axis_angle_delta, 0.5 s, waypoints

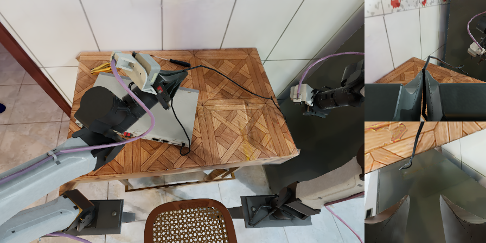R 340 -467 107, 34 21 -92, 94 -15 31, 41. L 289 29 337, 60 -74 31, -77 -64 -1, 3. Camera -16 70 681, 45 -9 -89, -3 -100 9

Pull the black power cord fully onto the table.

right position: -0.9 1.0 -2.1; rotation: 0.38 0.77 0.51 3.3; gripper: 4.0
left position: -0.4 1.5 0.2; rotation: -0.83 -0.48 0.30 2.1; gripper: 0.0
